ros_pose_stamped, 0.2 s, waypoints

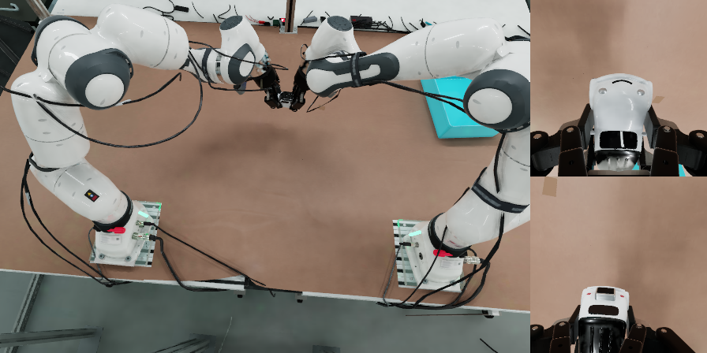R 437 -27 162, 0 26 -97, -100 1 0, 50. L 440 21 164, 0 -42 -91, 100 -1 0, 51. Camera -281 26 1085, 41 3 -91, 7 -100 0
right_pose: {position: {x: 0.4370, y: -0.0267, z: 0.1617}, orientation: {x: -0.696, y: 0.707, z: 0.091, w: 0.091}}
right_gripper: {position: 0.0498}
left_pose: {position: {x: 0.4402, y: 0.0209, z: 0.1638}, orientation: {x: 0.695, y: 0.686, z: -0.152, w: 0.152}}
left_gripper: {position: 0.0507}

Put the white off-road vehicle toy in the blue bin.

right_pose: {position: {x: 0.4370, y: -0.0267, z: 0.1617}, orientation: {x: -0.695, y: 0.707, z: 0.095, w: 0.091}}
right_gripper: {position: 0.0102}
left_pose: {position: {x: 0.4402, y: 0.0209, z: 0.1638}, orientation: {x: 0.694, y: 0.687, z: -0.155, w: 0.151}}
left_gripper: {position: 0.0102}
